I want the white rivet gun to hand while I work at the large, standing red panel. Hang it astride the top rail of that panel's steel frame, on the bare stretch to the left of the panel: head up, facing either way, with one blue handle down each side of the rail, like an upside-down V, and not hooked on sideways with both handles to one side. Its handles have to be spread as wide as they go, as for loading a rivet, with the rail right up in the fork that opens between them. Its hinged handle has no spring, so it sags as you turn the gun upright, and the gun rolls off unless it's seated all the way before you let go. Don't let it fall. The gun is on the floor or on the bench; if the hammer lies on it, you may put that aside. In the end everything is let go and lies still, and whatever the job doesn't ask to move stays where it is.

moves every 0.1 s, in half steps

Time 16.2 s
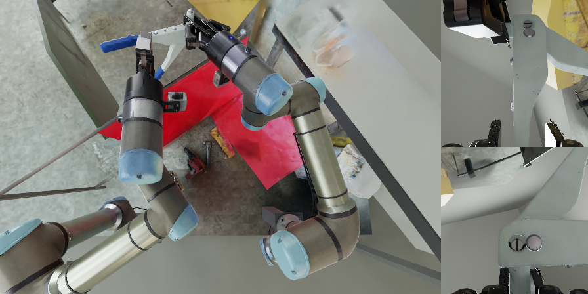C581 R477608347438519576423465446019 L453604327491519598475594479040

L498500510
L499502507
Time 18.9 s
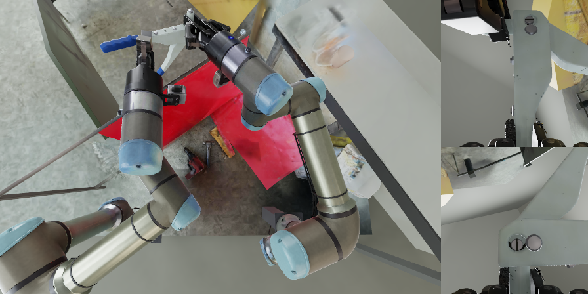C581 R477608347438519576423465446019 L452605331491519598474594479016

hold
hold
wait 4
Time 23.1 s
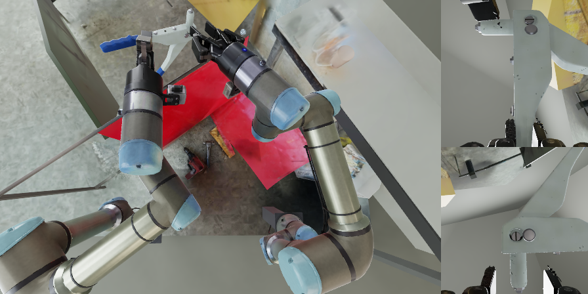C581 R484606339438519576423465447044 L452605331491519598474594479016

R506496493
R504494494
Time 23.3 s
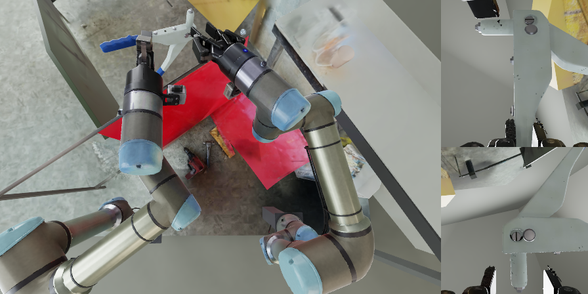C581 R484606338438519576423465447044 L452605331491519598474594479016

R504494494
R506496493
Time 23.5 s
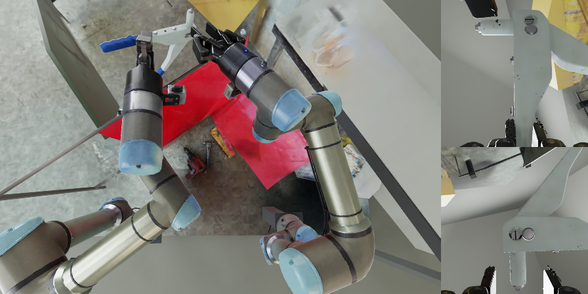C581 R484606338438519576423465447044 L452605331491519598474594479016

R506498493
R506496493
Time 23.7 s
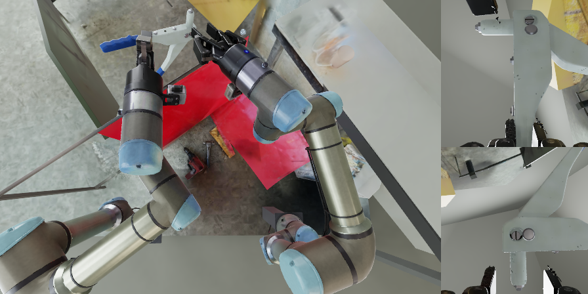C581 R484606337438519576423465447044 L452605331491519598474594479016

R504496494
R505496496
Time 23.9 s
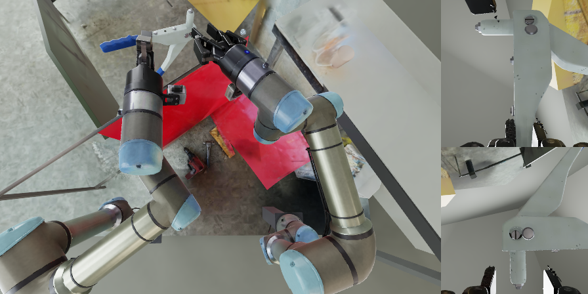C581 R485606337438519576423465447044 L452605331491519598474594479016

R503498497
R503496497
R501496497
R501496497
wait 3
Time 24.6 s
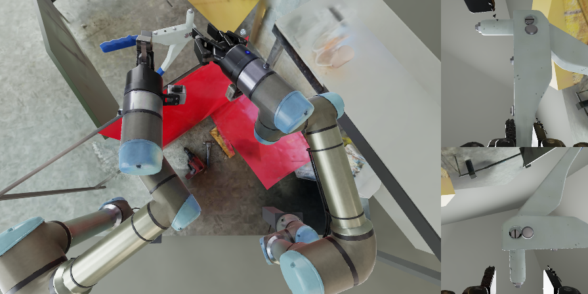C581 R485606337438519576423465446044 L452605331490519598474594479016

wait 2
L487504501499496498490
L456518505502486495490
L408538510504470489490
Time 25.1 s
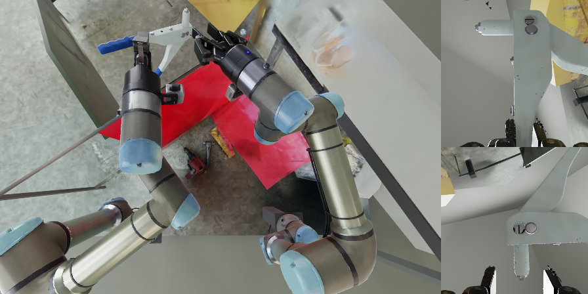C581 R485606337438519576423465446044 L448607331486519597477595478016

L356558507510454484490
L311572497515440480490
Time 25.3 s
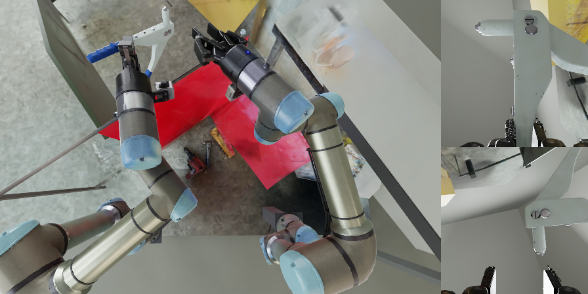C581 R485606337438519576423465446044 L434613332472517594486597479016

L276584478522430476490
L252588450531424477490
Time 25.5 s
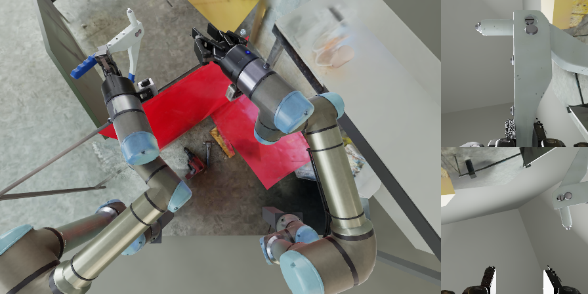C581 R485606337438519576423465446044 L413621330452513587497599484016

L239590416541420479490
L236588378548418484490
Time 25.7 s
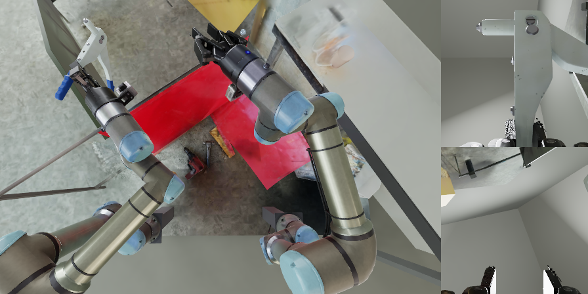C581 R485606337438519576423465446044 L388629321431506573506600498016

L247582344553418491490
L266576313556420498490
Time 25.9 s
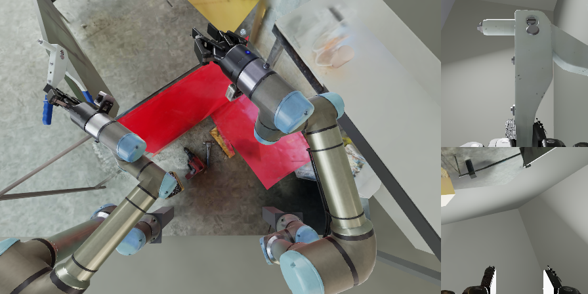C581 R485606337438519576423465446044 L365637306415497552506598517016

L293564292561426507490
L329558277560432514490
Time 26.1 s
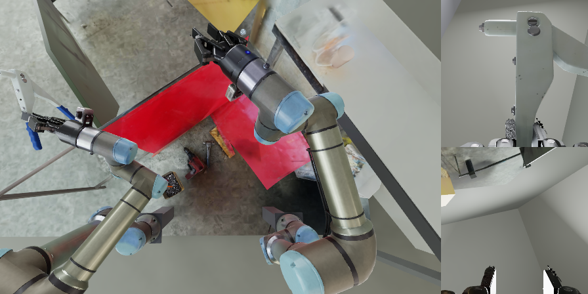C581 R485606337438519576423465446044 L346643287405487529498593536016

L365546276557440522490
L398538285551448525490
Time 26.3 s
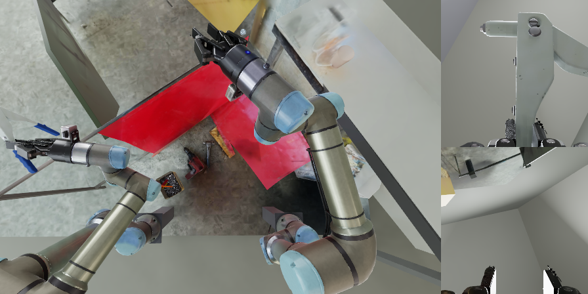C581 R485606337438519576423465446044 L334647266403476507483585550016

L429530308543458526490
L454522338534466526490
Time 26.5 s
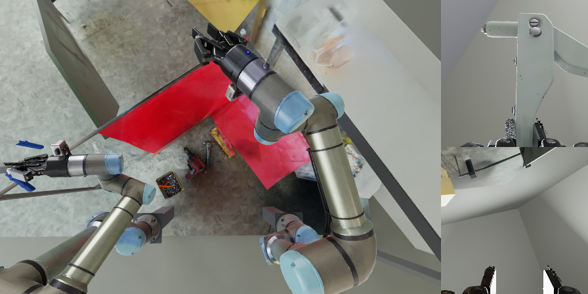C581 R485606337438519576423465446044 L328650249406468491469576557016

L474516378525476521490
L487508424515486513490
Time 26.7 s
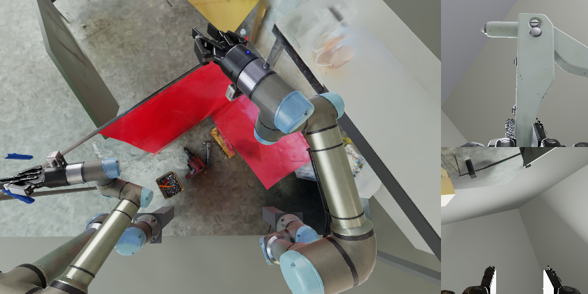C581 R485606337438519576423465446044 L326651238409463481460569560016

L496504469507494506490
L499500494
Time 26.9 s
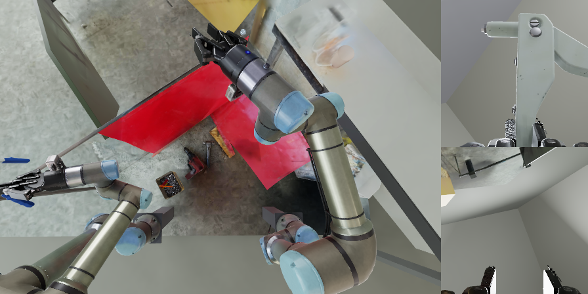C581 R485606337438519576423465446044 L326651236410463479458568561016

hold
hold
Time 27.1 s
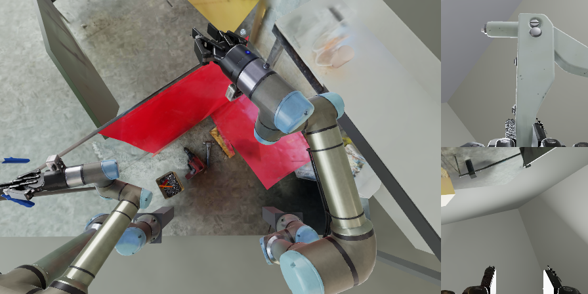C581 R485606337438519576423465446044 L326651236410462479458567561016

hold
L501508506
L503532516501500502490
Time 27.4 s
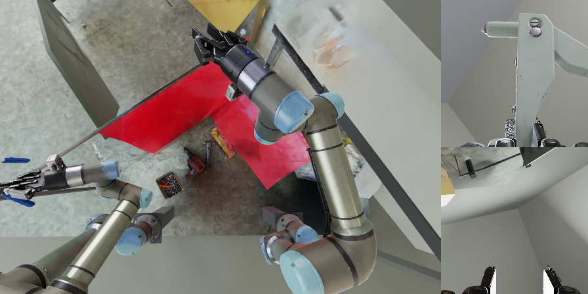C581 R485606337438519576423465446044 L326652236410462479458567561016

L503566525502502504490
L503598530503502507490
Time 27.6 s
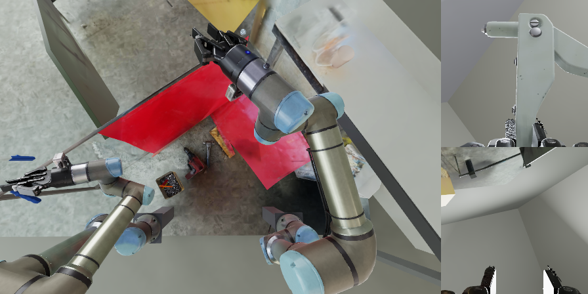C581 R485606337438519576423465446044 L326659239410461479457566562016

L499618527503502507490
L495626518506502508490
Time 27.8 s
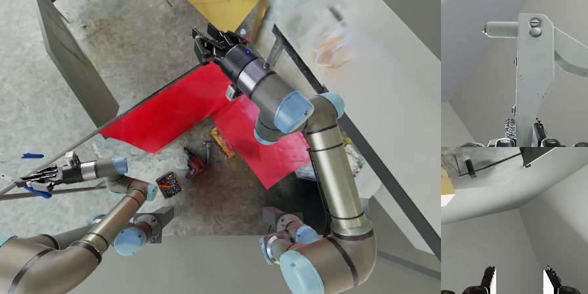C581 R485606337438519576423465446044 L326670241411459479456564563016

L492622506505502506490
L489608496505502506490
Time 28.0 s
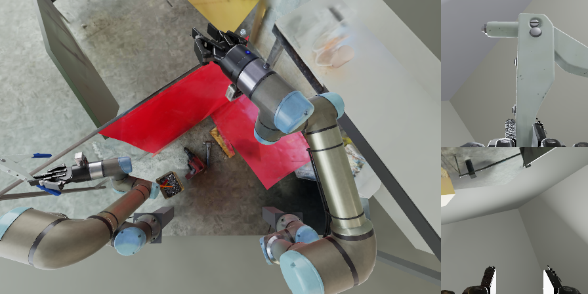C581 R485606337438519576423465446044 L325681241412458479455562565016

L489586490
L491554491502502504490
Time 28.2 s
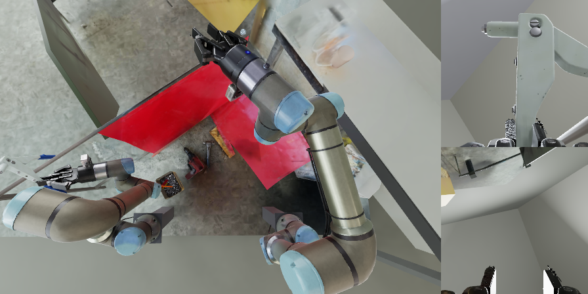C581 R485606337438519576423465446044 L324689240412457479454561565016

L496524495
L499506498
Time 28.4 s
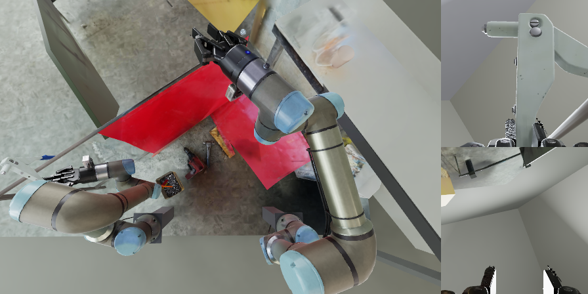C581 R485606337438519576423465446044 L324690240412456479454560566016

hold
hold
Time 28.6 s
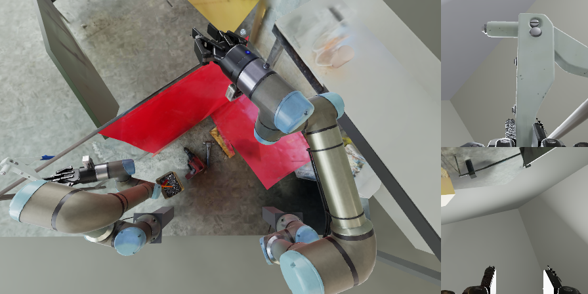C581 R485606337438519576423465446044 L324690240412456479454560566016

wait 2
L502514499
L506542495502500504490
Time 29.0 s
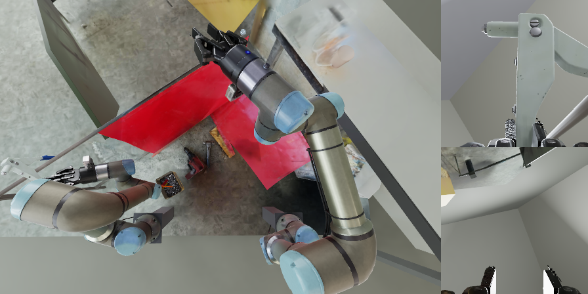C581 R485606337438519576423465446044 L324692240413456479454560566016

L509552491
L506534495
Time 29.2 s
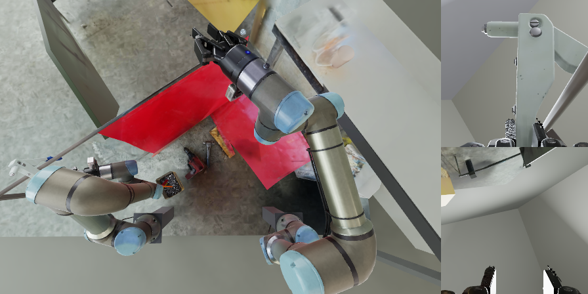C581 R485606337438519576423465446044 L325697239413455479453559566016

L502510499
hold
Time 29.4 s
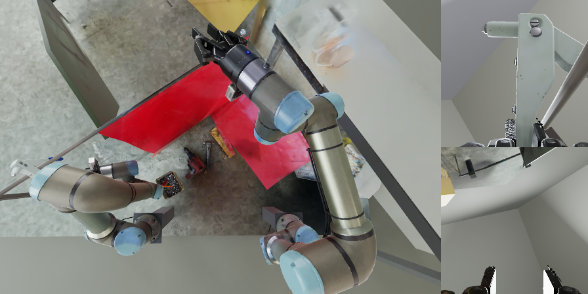C581 R485606337438519576423465446044 L325697239413455479453559566016

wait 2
L498504501503500503490
L499510503506500504490
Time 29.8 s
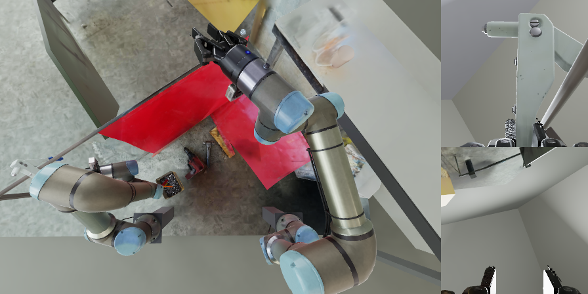C581 R485606337438519576423465446044 L325698239414455478453558567016

L499512503509498505490
L499510503506498504490
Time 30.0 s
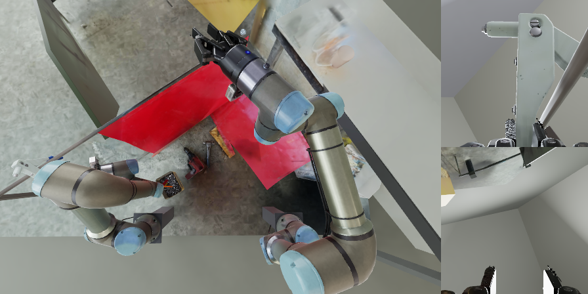C581 R485606337438519576423465446044 L325699240414454477452556568016

L498508501506500504490
L499508503
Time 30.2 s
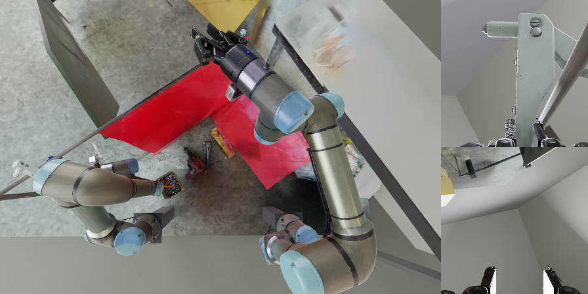C581 R485606337438519576423465446044 L324700240415454476451554569016

L499508503506500504490
L499506503
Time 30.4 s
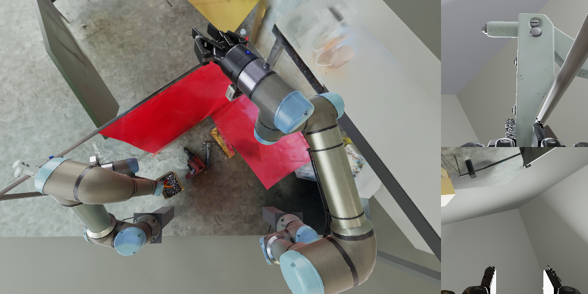C581 R485606337438519576423465446044 L324701240415453475451552570016

L498506501
L498504501503500501490
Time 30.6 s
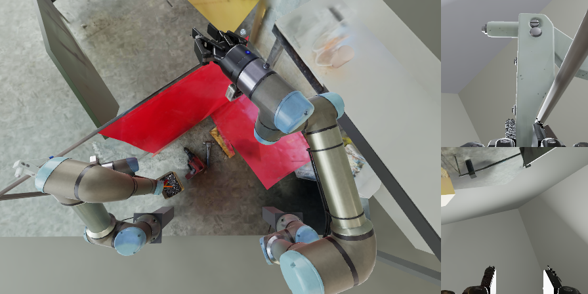C581 R485606337438519576423465446044 L324701240415453475451552570016

L498506501
L500506500503500503490
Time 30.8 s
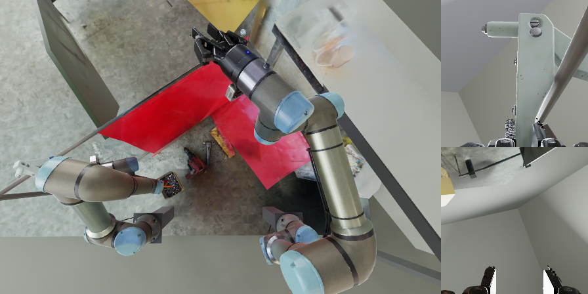C581 R485606337438519576423465446044 L324702240416453474450551570016

L500506500
L502504499503500503490
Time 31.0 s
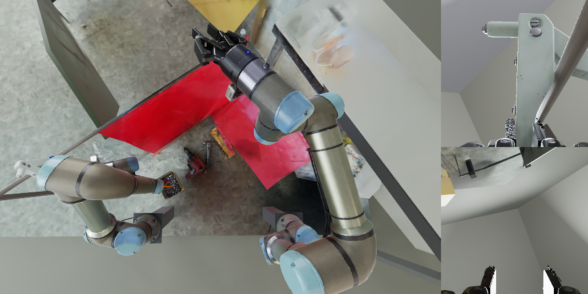C581 R485606337438519576423465446044 L324702240416452474450550571016

L500504500
L500506500503500503490
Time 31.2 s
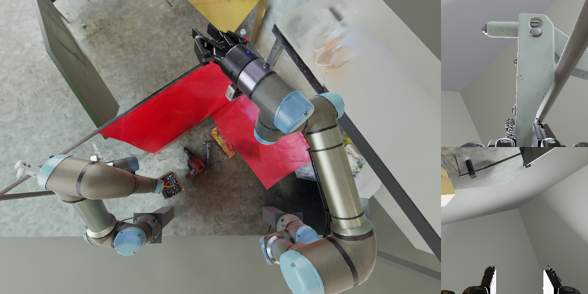C581 R485606337438519576423465446044 L324702240416452474450549571016

L499506498
L500506500503500503490
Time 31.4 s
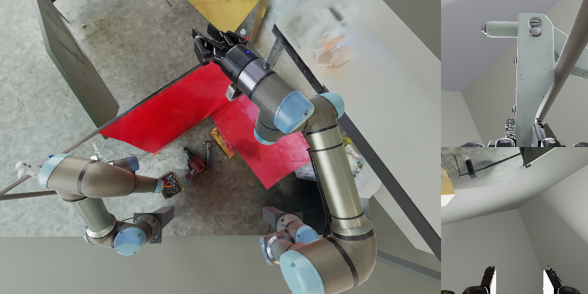C581 R485606337438519576423465446044 L324703240417452473449548571016

L500506500
L500504500
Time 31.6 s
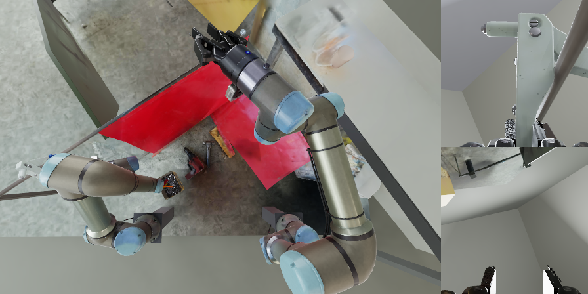C581 R485606337438519576423465446044 L324703240417451473449547572016

hold
hold
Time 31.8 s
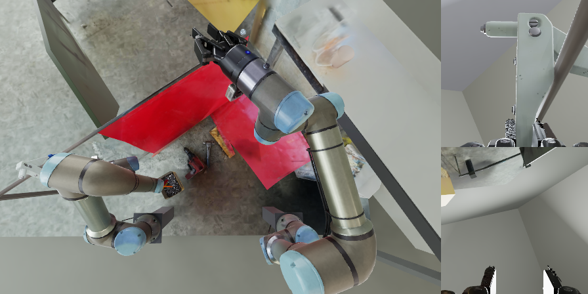C581 R485606337438519576423465446044 L324704240417451473449547572016

hold
hold
L500500500502500499530
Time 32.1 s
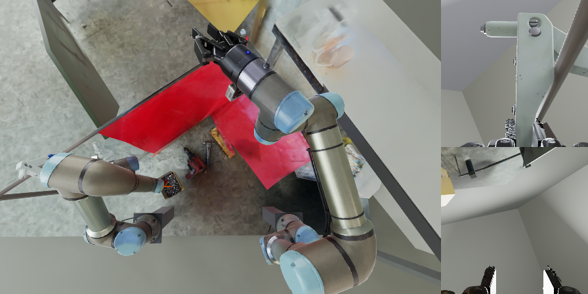C581 R485606337438519576423465446044 L324704240417451473449547572016

L500500500502500499530
L500500500500500500531
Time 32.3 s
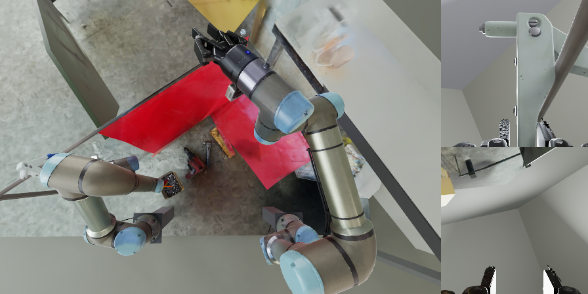C581 R485606337438519576423465446044 L324704240417452473449547572032

L500500500500500500520
L500500500500500500509
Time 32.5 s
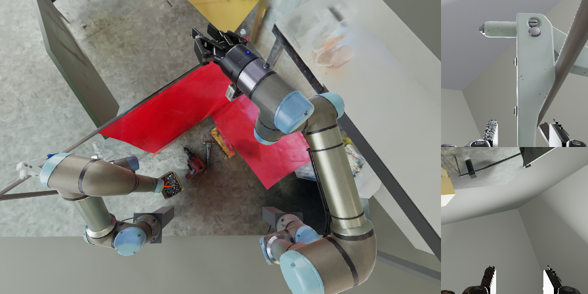C581 R485606337438519576423465446044 L324704240417452473449547572047

hold
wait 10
L524504513
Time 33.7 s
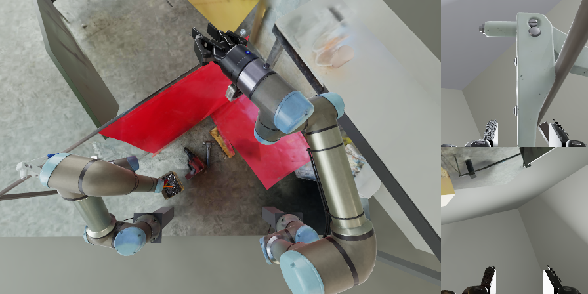C581 R485606337438519576423465446044 L324704240417452473449547572047

L569514530
L587518537
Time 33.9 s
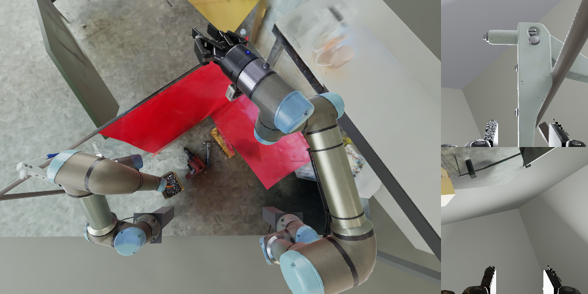C581 R485606337438519576423465446044 L331705243417452473449547572047

L558514521
L516504506
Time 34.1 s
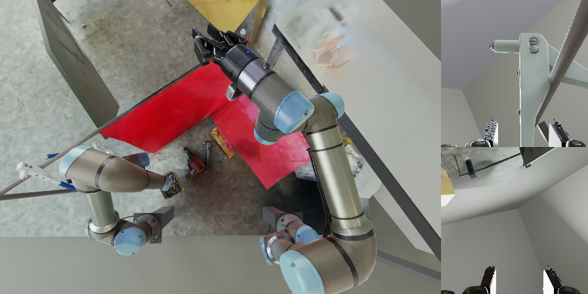C581 R485606337438519576423465446044 L336706245417452473449547572047

hold
hold
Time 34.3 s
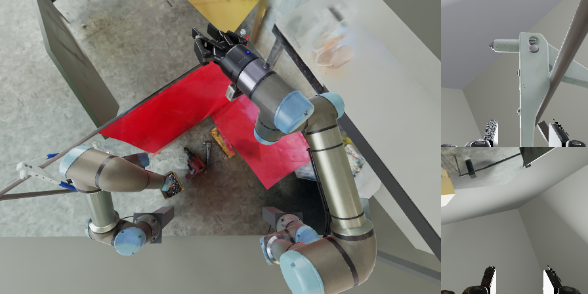C581 R485606337438519576423465446044 L336706245417452472449547572047

hold
hold
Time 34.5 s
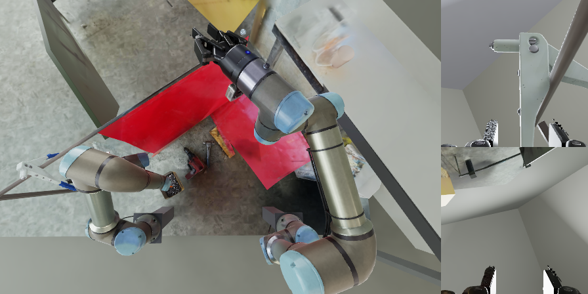C581 R485606337438519576423465446044 L336706245417452473449547572047

hold
hold
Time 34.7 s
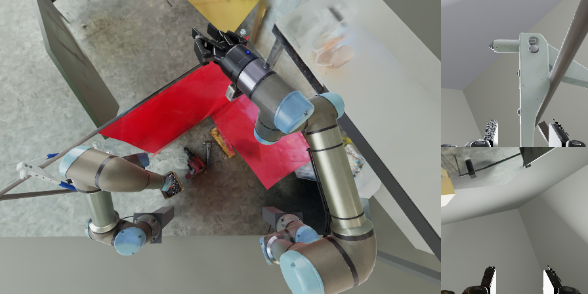C581 R485606337438519576423465446044 L336706245417452473449547572047

hold
hold
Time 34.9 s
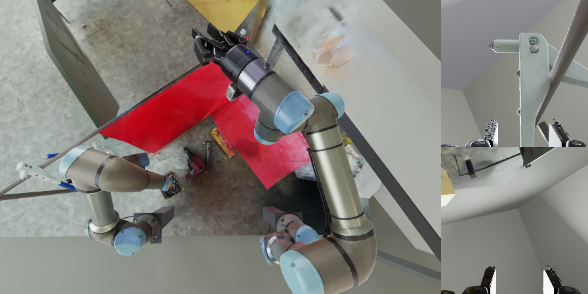C581 R485606337438519576423465446044 L336706245417452473449547572047

hold
hold
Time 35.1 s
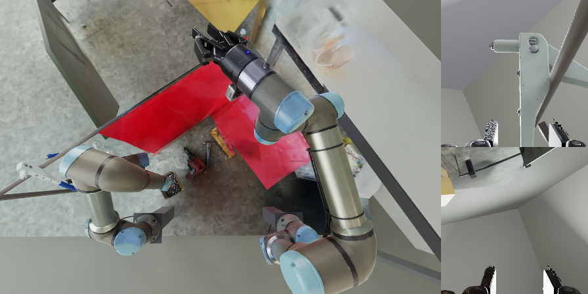C581 R485606337438519576423465446044 L336706245417452473449547572047

hold
hold
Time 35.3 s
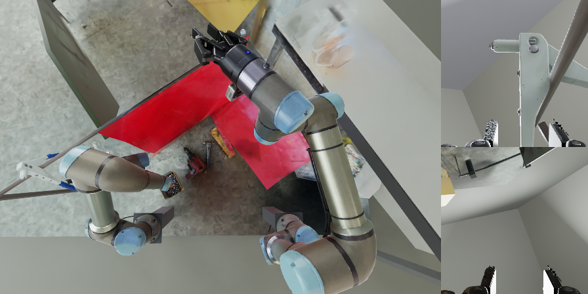C581 R485606337438519576423465446044 L336706245417452473449547572047

done
